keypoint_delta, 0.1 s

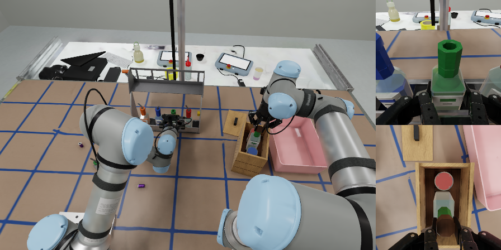R 325 689 537, 0 100 0, 96 0 -29, 29. L -68 868 732, 5 47 88, 100 0 -6, 47. Camera 949, 1 78 63, 100 -1 0

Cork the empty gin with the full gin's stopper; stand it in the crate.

R500519500528499492472499509 L500501500460500502540500498
